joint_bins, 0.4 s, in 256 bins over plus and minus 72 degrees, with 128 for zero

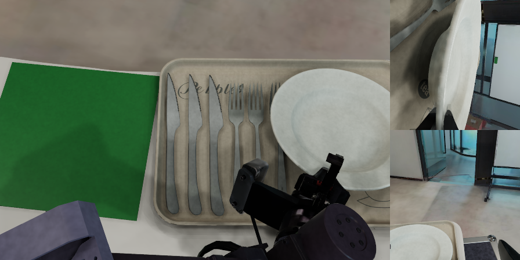R joints -2 2 0 0 3 2, 247 -319 228, 99 -8 -8, -9 -100 -4, 88. L joints -67 140 83 25 -38 -109, 317 -187 64, 80 -36 -47, 42 -20 88, 7. Camera 73 -23 678, 45 0 -89, 1 -100 0

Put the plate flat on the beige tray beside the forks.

128 128 128 128 128 128 255 128 128 128 130 128 128 138
